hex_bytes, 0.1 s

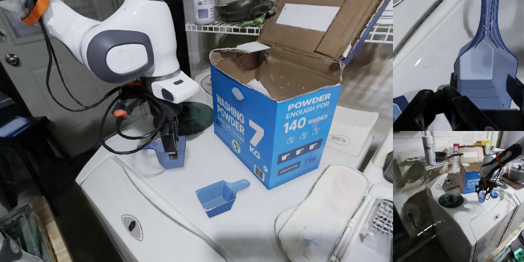R -91 366 458, 0 100 1, -3 -1 100, 63. Camera 441, -5 57 82, 100 9 0

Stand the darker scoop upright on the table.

7F88018157FD80780DBEA
